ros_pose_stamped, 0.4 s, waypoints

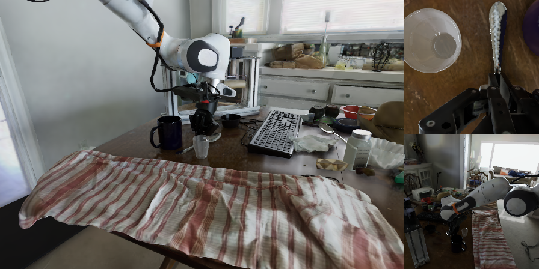R 683 85 16, -27 -3 -96, -12 99 0, 6. Camera 300 -536 343, 50 78 -38, 84 -54 -2
pose: {position: {x: 0.6825, y: 0.0849, z: 0.0155}, orientation: {x: 0.059, y: -0.989, z: 0.008, w: 0.136}}
gripper: {position: 0.0061}

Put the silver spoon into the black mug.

pose: {position: {x: 0.6599, y: 0.0865, z: 0.1012}, orientation: {x: 0.187, y: -0.978, z: 0.017, w: 0.088}}
gripper: {position: 0.0000}
